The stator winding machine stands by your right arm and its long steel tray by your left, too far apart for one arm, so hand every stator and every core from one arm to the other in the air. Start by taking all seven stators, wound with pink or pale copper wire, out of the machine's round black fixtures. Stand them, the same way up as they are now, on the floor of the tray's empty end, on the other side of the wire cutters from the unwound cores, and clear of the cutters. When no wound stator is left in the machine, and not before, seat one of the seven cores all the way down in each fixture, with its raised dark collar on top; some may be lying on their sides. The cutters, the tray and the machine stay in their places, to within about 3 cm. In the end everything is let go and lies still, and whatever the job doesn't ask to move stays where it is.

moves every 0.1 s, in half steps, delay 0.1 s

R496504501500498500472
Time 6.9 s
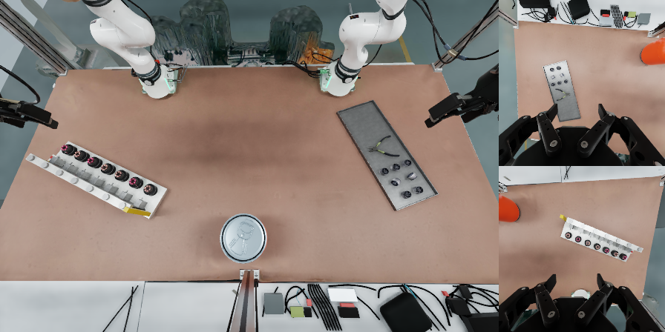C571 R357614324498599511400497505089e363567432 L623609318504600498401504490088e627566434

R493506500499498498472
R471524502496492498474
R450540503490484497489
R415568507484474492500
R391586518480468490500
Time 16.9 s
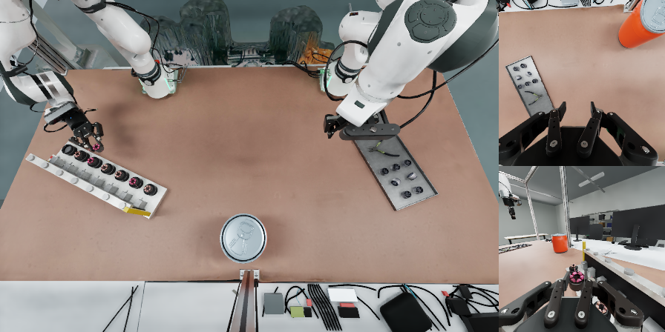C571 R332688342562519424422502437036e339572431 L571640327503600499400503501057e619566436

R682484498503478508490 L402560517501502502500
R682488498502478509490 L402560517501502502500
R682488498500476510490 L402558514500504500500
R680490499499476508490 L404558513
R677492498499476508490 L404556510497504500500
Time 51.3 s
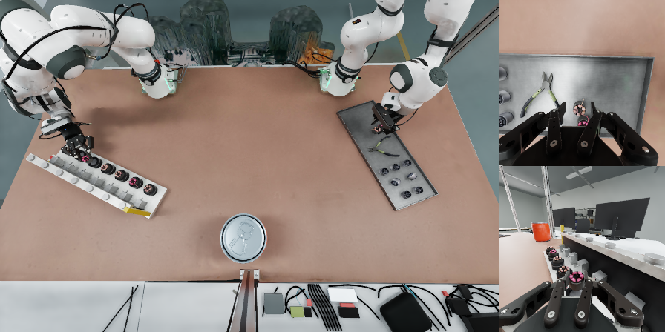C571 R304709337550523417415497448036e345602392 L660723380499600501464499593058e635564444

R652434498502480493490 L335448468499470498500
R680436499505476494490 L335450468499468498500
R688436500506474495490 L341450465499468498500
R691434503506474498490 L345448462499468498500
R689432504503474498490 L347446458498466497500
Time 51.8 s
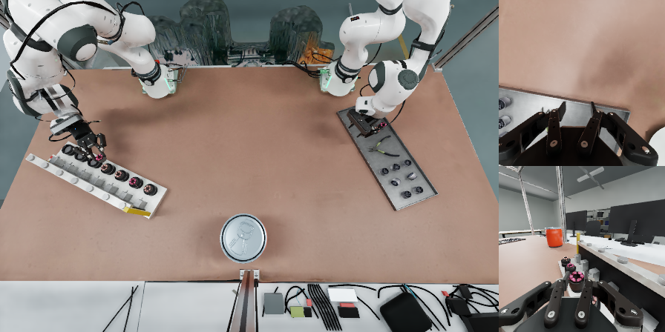C571 R328700335559522422421499439036e360592396 L631718374499600501450498587058e628563449

R687438508503474498490 L346446456499466496500
R686444510502474496490 L346450456500466497500
R682454512502474496490 L343454456502466499500
R680462512502474496490 L342460454502466499500
R676468510502474499490 L342466454503466500500
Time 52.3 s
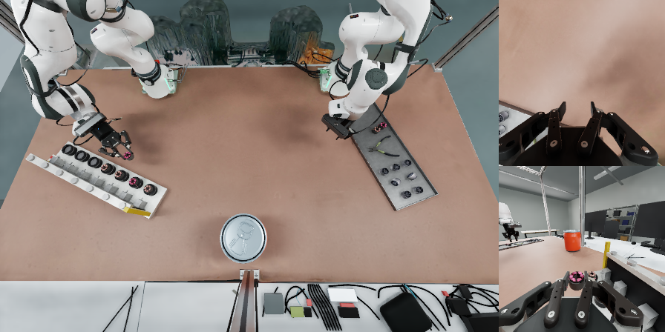C571 R369693335573523435433500425036e373577414 L596710366499600499434500575058e622564448

R675472505502476499490 L341468453504466499500
R674474498499478498490 L342468451503466498500
R676476494499478498490 L343468449504466495500
R676482494499478498490 L343468446502466493500
R675488492500478500490 L345466445501466494500
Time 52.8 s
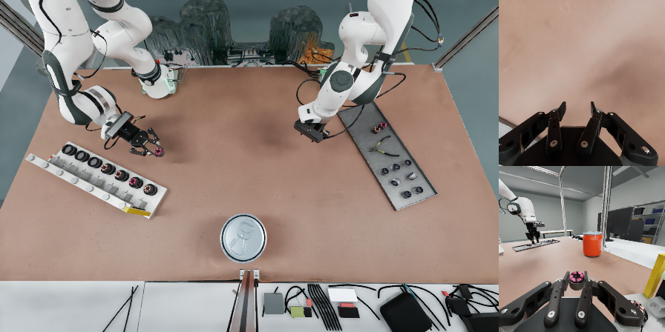C571 R404691338583522449447501415036e377572424 L564705360497600500421498561058e617566438

R674498491498478501490 L344466443501466494500
R676504490500478503490 L345466442501468494500
R677518488500476503490 L345464442500468493500
R677532488501476504490 L344462440500466493500
R680546486502476506490 L343462439498466494500
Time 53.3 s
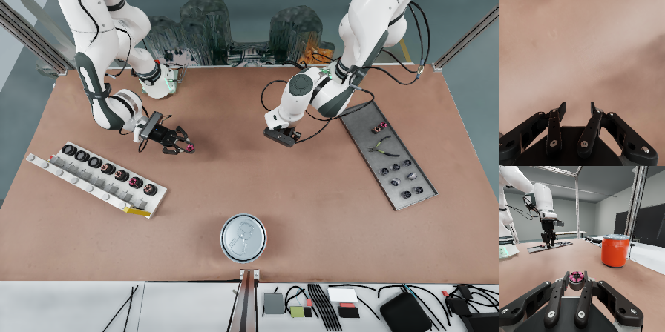C571 R438691341590520462461500408036e387573426 L531701355497600502411496545058e608573423

R683556486502474506490 L345460435497466492500
R682554485502474506490 L352462431497466492500
R676550484504476505490 L359462427496466491500
R654538478504480505490e590566487 L380464428494470492500
R634528478502484503490e577558492 L397466430494472492500
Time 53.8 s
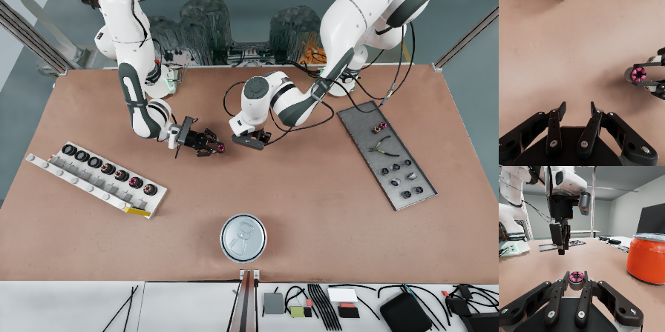C571 R471698344595521477476500403036e402581424 L500696350497600504404496529058e595585411

R599518475502488503490 L430468438492478493500
R573512474502492503490 L457468440492482493500
R543506475 L484468447492486493500
R525502473 L504468452492488493500
R516500478 L515466456491488494500
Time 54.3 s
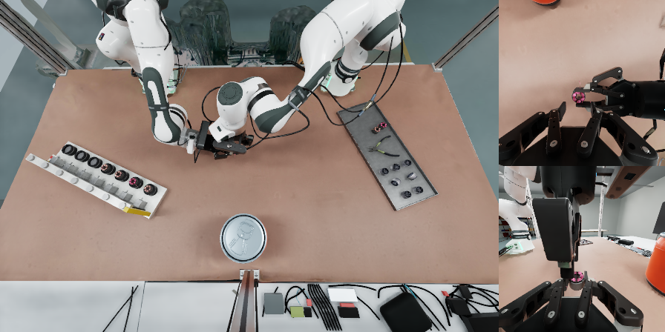C571 R486701344596522484484499401036e412588424 L485696347497600505402496522058e584597406

R514500479 L520466460490490493500
R514500479 L522466463490490493500
R514500479 L522468466490492493500
R512500483 L519472473494492495500
R509502488 L515480483495496496500
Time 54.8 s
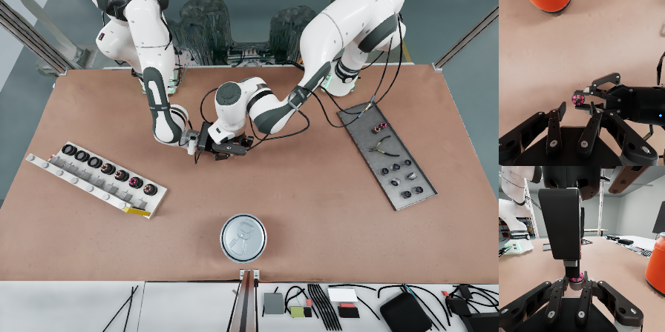C571 R487700343596523484484500401036e412588423 L485694343499600502402498519058e583598406

R504504492 L511488492
R499502496 L509494498
R496502498 L507498502
L505498504
R500496503 L504500505
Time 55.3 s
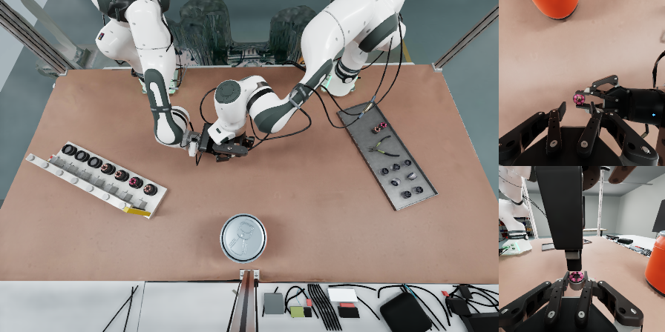C571 R488701341596523484483501401036e412589422 L486692341500600500401500517058e584598406

R500496503 L504500505
R501496504 L504502505
R500496503 L504502505
R500496503 L502500503
R500496503
R500496503
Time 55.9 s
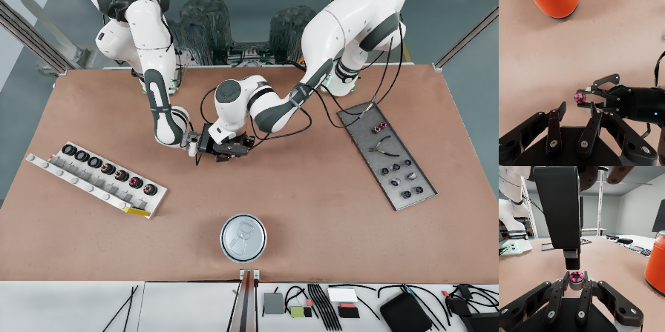C571 R488701341596523484483501401036e412589422 L487692341500600500401500517058e584597406

R500496503
R500496503
R500496503
R500496503
R500496503
R500496503
R500496503
R500496503
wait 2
L498504501
L497506500
L497520500
L496532498
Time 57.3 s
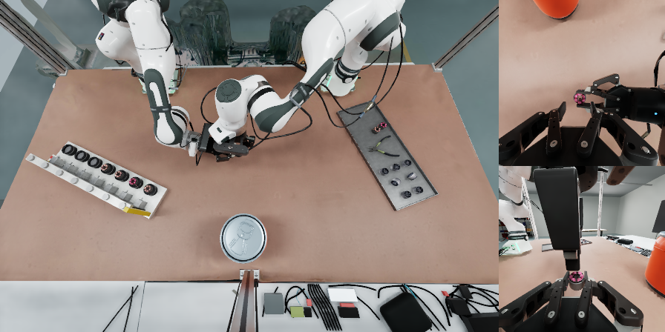C571 R488701341596522484483501401036e412589422 L487692342500600500402500517058e584597406

L496546498
R497502502 L495554496
R497502502 L495552494
L497546492
L498536491
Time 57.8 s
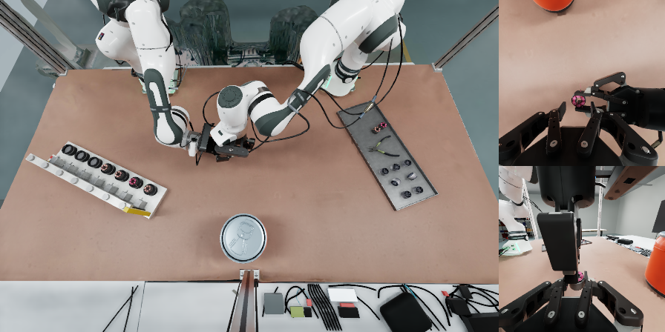C571 R488701341596522484483501401036e412589422 L487699343499600501402499518058e584598405

L500528490
L500524490
L500522490
L500518490
L500514490
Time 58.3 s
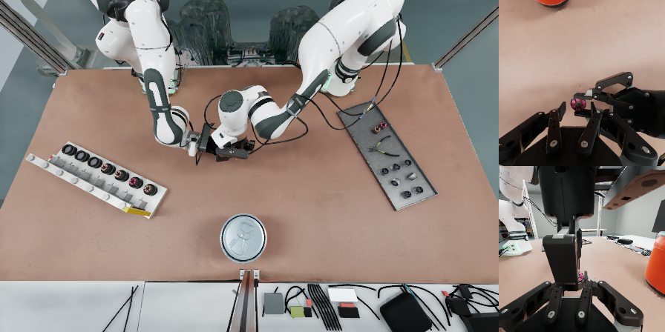C571 R488701341596522484483501401036e412589422 L487703343499600501402499518058e583600404

L500512490
L500510490
L498508491
L497506492
L495502496
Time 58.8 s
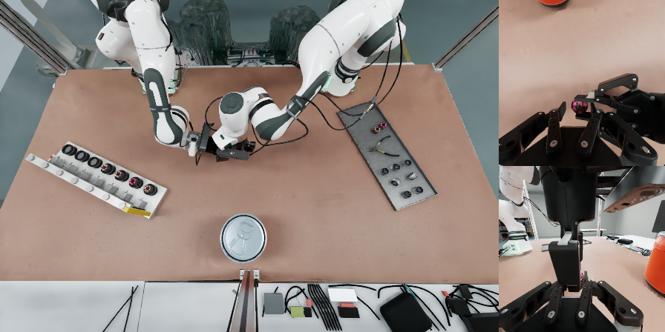C571 R488701341596522484483501401036e412589423 L487704342500600501402499518058e583600404

L493500498
L493498498
L493498498
L498498497
hold
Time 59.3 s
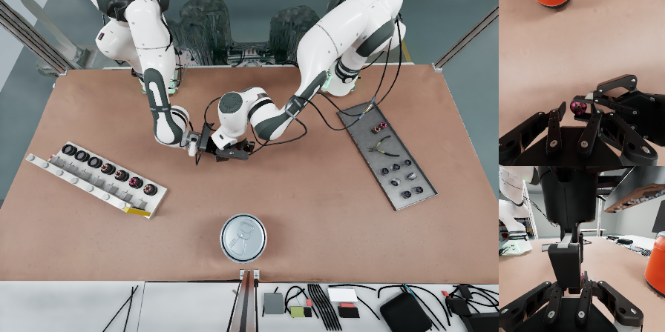C571 R488701341596522484483501401036e412589423 L487705342500600500402500517058e582601404

hold
hold
hold
hold
hold
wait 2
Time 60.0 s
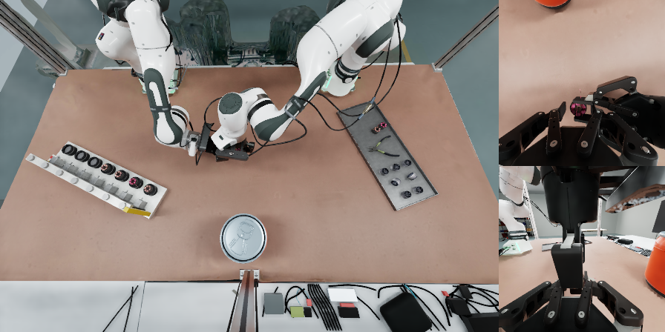C571 R488701342596523484483500401036e412589423 L487705341500600500401500517058e582601404

hold
hold
L500498503500500500460
L500498503501500502460
L500498503501500502460
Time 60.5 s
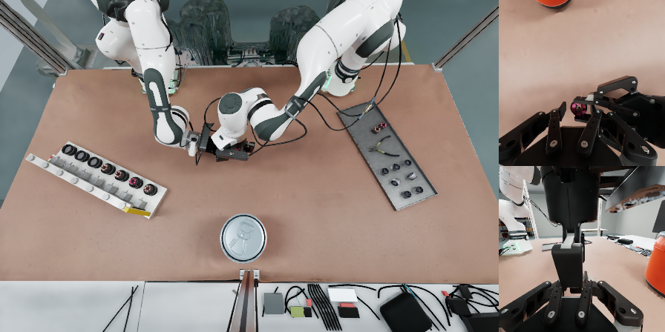C571 R488701342596523484484500401036e412589423 L487705341500600500401500517049e582601404

L500498503501500502460
L503500500502500499463
L503500500502500499463
R500500500500500500526 L503500500502500499463
R500500500500500500526 L501500502
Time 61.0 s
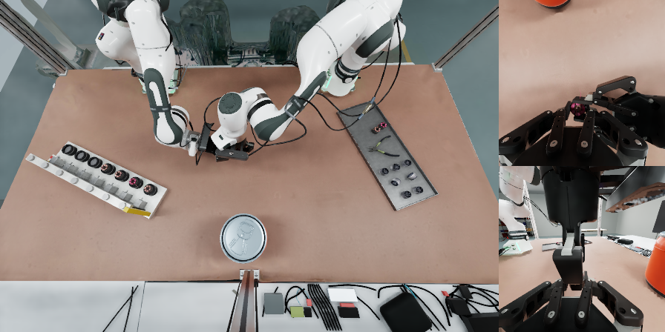C571 R488701342596523484484500401036e412589423 L487705341500600500401500517037e582601404

R500500500500500500526 L503500500
R499500498500500500518
R484500499500502500506 L511500502500502503490
R470500500500506500500 L524500505500506503490
R430498498500512500500e487484510 L564506514500512503490
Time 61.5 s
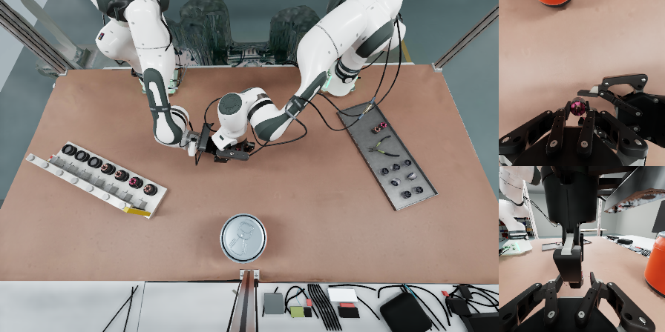C571 R487701341596523484483500401062e412589423 L488705341501600501401501517037e583600404

R398492498499516498500e473472511 L599508528500520503490
R362482497500522497500 L644508541500528503490
R338472498499528496500 L676504552498532501490
R326462499499530496500 L697500561498534501490
R320452501498530494500 L705500568498534501490
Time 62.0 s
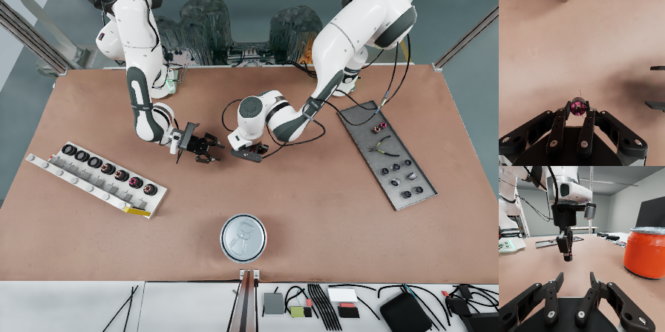C571 R465702339593525473472500404062e406584423 L505709342501600501405500530037e593592405

R320448501498530494500 L706502572500534503490
R319446497497530492500 L703504575498532504490
R321450496497532492500 L700504574497532502490
R321456493497532492500 L697504571497532502490
R323466492495530494500e425472507 L695504568495532504490
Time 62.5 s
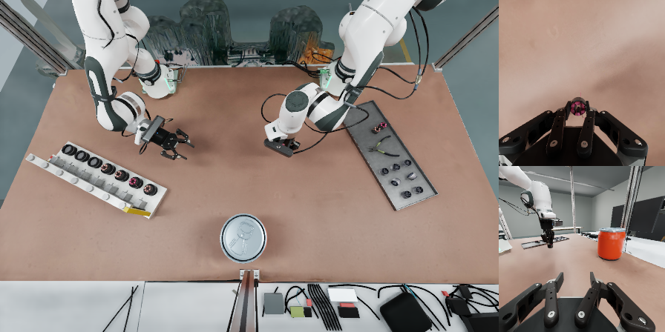C571 R429697339586526455454501411062e391575425 L541712350501600503414500550037e609576416

R323474489494530495500e440484498 L692502565495532504490
R322482487495530496500 L693502562494532502490
R322490484496530498500 L692502560494530502490
R320494481494530499500 L690502559491530502490
R316498479494530499500e489528443 L691502556491530502490
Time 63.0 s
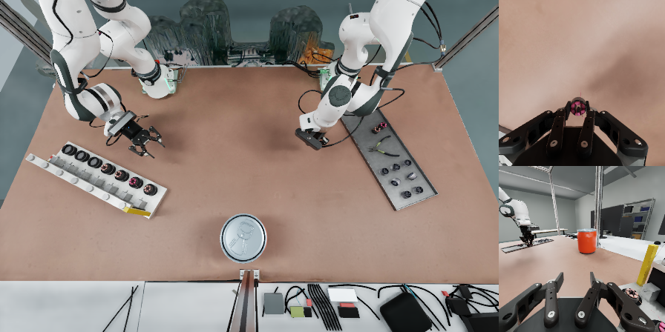C571 R396694339576524439437502423062e380572424 L575715360500600505427497568037e618568430

R310510478494528502500e501544422 L691502553491530502490
R307524481498528504500 L690500552491530502490
R305544482500526507500 L689500550491530502490
R306554479500524507500 L686502550490530500490
R309562477502522506500 L679502550491530502490
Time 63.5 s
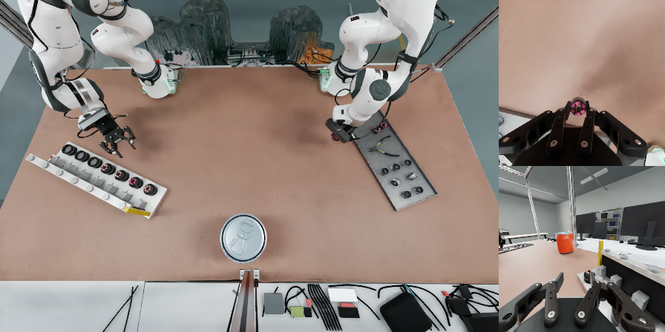C571 R361694337561520423421502439062e374577414 L610718367500600505443496582037e624564441

R313570476504522505500e473618365 L672504550491530502490
R329572474504520505500e470620377 L659502547490528500490
R345572472505520504500 L647502544492528499490
R382570467504516502500 L625500538492524499490
R409566463503512500500 L605498533492522499490
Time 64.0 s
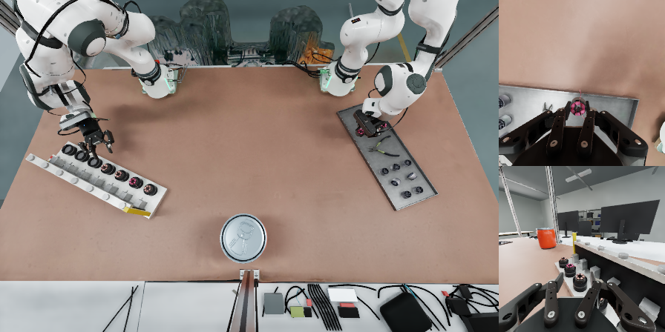C571 R330702337548522415413500451062e367591397 L641721374499600504458496591037e629564444

R443560461500508500500e498594434 L579500528492516499490
R463558458500506500500e511590442 L560502522493514498490
R480558460 L539514518493510498490
R489560463 L524524515493508498490
R491552464 L514536512494506499490
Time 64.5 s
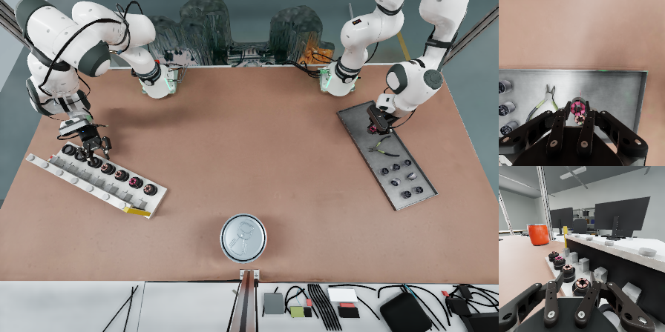C571 R323711333545523413411500454062e365601389 L655722377499600502466498594037e633564444

R490542467e524574462 L510544513
R484532472e527570467 L507544512
R483526478 L506540511
R485524484 L506530508
R485518484 L508522504
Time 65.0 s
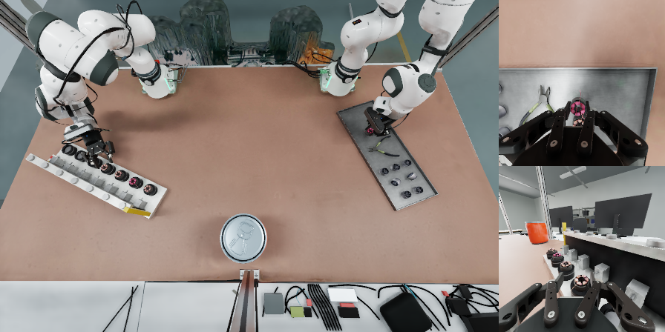C571 R324716331545523414411500454062e368608385 L656728379499600502468498595037e636566437

R482512483e533556477 L510516503
R482510483e536558478 L510514500
R485512487 L510514500
R491520492 L510514503
R495518496 L510514503
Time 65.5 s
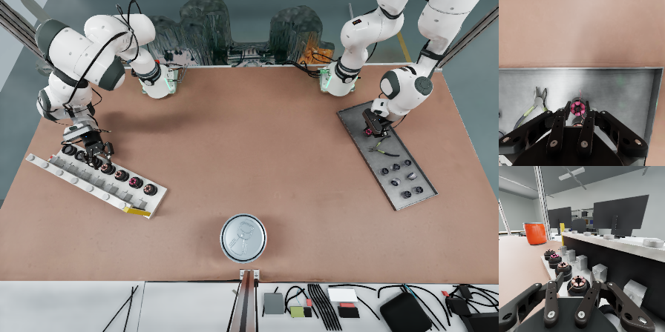C571 R323716329544522413411500455062e371612384 L655731379499600502468498595037e637567433

R494510499e523540487 L510512503
R493502500e516526491 L510508503
R494498502 L510504503
L510504503
R500494500 L510504503
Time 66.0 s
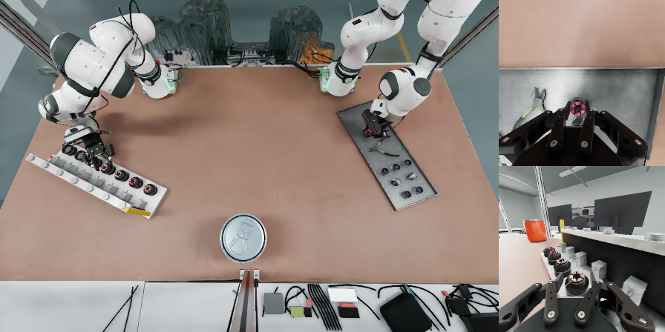C571 R322719329544523414411500454062e375619381 L655732379499600502468498595037e637567431

R499492498 L508504504
R502492499 L505504506
R502494499 L499504508
R502494499 L497504510
R502496499 L497504510
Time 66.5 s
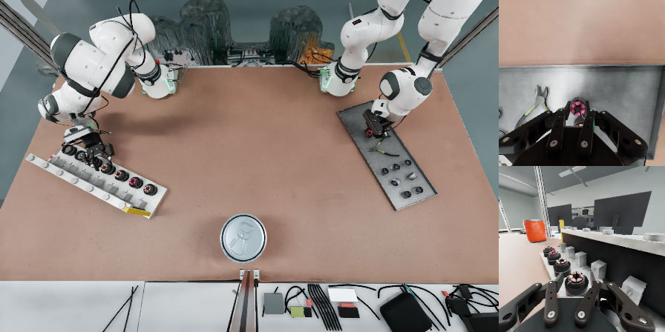C571 R322718329544523413411500454062e375619381 L657733378500600500469500595037e638568431

R503496500 L497504510
R503496500 L497504510
R503496500 L497504510
R503496500 L497504510
R503496500 L497504510
R501496502 L497504510
L497504510
L497504510
L497504510
L497504510
L497504510
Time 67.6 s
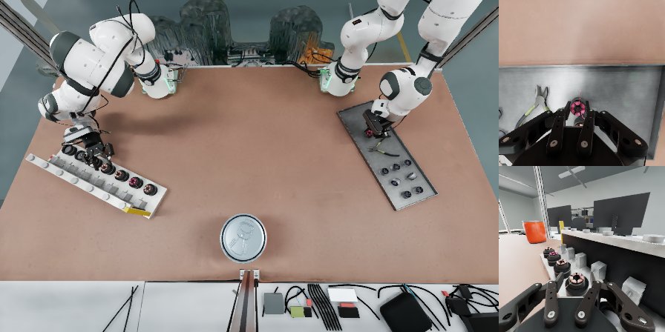C571 R322718329544523413411500455062e375618382 L657733378500600500469500595037e638568431

L497504510
L497504510
R499502498500500500460 L497502510502500499521
R499502498500500500460 L497500510502500499521
R499500498500500500460 L496498511502498499521
R499500498500500500460e512516496 L493496508500498500515
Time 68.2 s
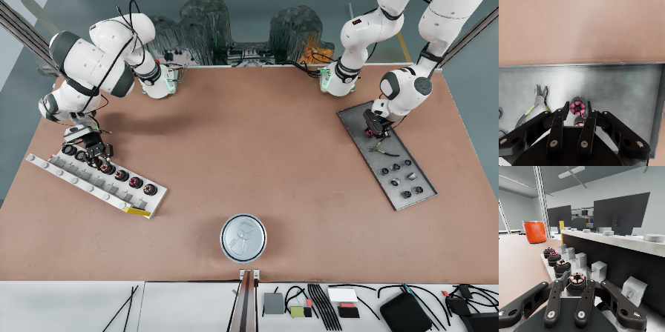C571 R322718329544522413411500455040e375618382 L658733378500600500469500595049e638568431

R500498500500500500465e515518496 L488480504
R500496500500500500465 L487466502
R500480500500498500465 L484448502
R500462500 L478430501500496500500
R506438501 L452422496500492500500
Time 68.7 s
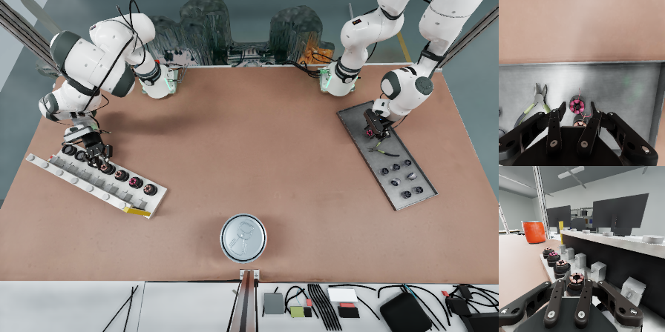C571 R322717329543522413410500456036e376617382 L658732379500600501469499595057e637567432

R511420502 L427422490497486500500
R542420506502492499490 L381430482497478500500
R573424510500488497490 L347440481497472500500
R618434516502480496490 L323446479500468500500
R650440519503474498490 L315448478500466500500
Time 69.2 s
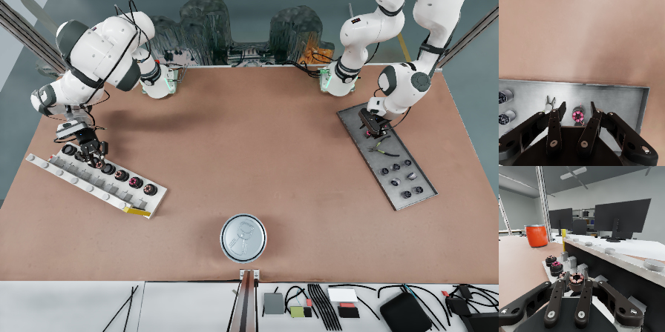C571 R326706328545522414412499453036e385612386 L643722374500600501461500592057e631564443

R674440521503470498490 L316448476500464500500
R685440522502468499490 L321448470500462500500
R688444523503468500490 L322448467500462500500
R685450522503468500490 L323448466501462502500
R683458522503470500490 L322450467501462502500
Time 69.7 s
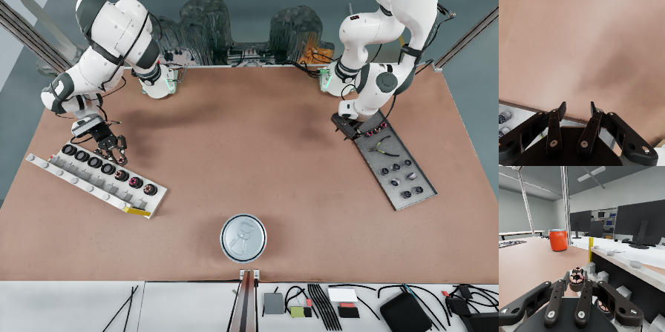C571 R359697331561522423422500438036e403603401 L610716368501600500444501583057e623564446

R681464520502470499490 L319456467501462502500
R677470518502470499490e536436611 L316462466504462502500
R676472514500470500490e524442605 L315468468506462501500
R673472509499470498490 L317470464506464501500
R675470505496472498490 L318472462506464501500
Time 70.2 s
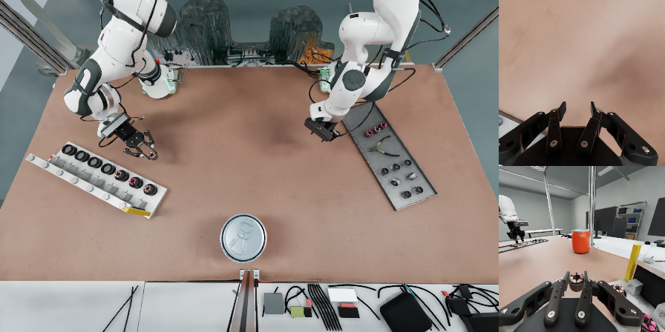C571 R395694335575524438436501423036e416594421 L577708361499600498427501568057e618565442

R674472501496472498490 L317472461504464499500
R676476494496472498490 L317470461506464498500
R681486490496472498490 L315468462506464498500
R684494488494472499490e509494531 L314466460506464498500
R684504488494472499490e512506516 L314466460503464498500
